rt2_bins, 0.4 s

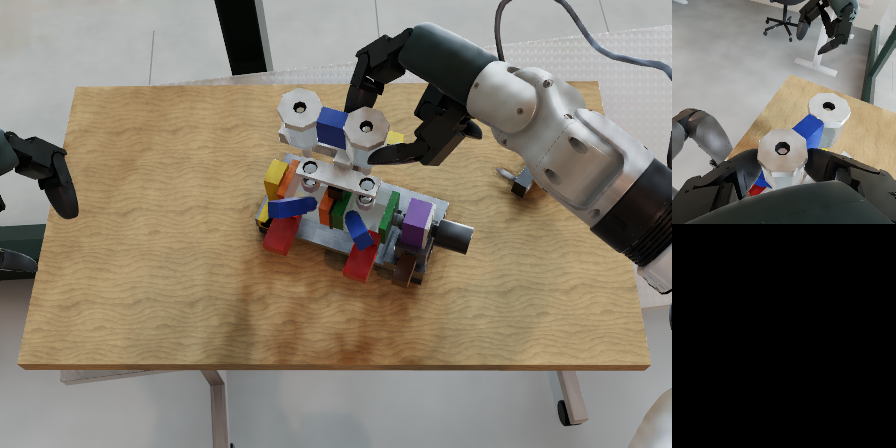R 345 -3 295, -32 77 -55, 90 44 8, 30, tips -26 59 124, -25 97 121, -53 37 50. L 281 262 249, -34 -59 -74, 92 -36 -14, 48, tips 21 51 121, 23 107 118, 49 35 46. Camera 1 3 803, 46 3 -89, 1 -100 -3

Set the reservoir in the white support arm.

0 128 129 120 129 133 125 255 128 128 128 128 128 128 128 128 128 128 128 128 128 128 128 111 128 128 128 128 128 128 128 128 128
